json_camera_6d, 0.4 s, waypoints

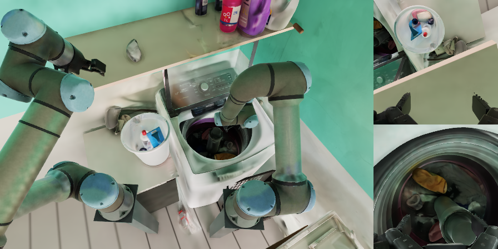R 300 34 1372, -10 59 80, -92 25 -30, 88. L -350 -190 756, 3 7 100, -100 -5 3, 88. Camera 603, -1 -53 -85
{"right": {"position": [0.300, 0.034, 1.372], "rotation": [0.380, 0.766, -0.518, -0.920, 0.255, -0.298], "gripper": 0.088}, "left": {"position": [-0.350, -0.190, 0.756], "rotation": [-0.049, 0.997, -0.067, -0.998, -0.047, 0.032], "gripper": 0.088}}

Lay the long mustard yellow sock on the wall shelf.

{"right": {"position": [0.303, 0.052, 1.405], "rotation": [-0.115, 0.782, -0.612, -0.984, -0.174, -0.037], "gripper": 0.088}, "left": {"position": [-0.350, -0.190, 0.756], "rotation": [-0.049, 0.997, -0.067, -0.998, -0.047, 0.032], "gripper": 0.088}}
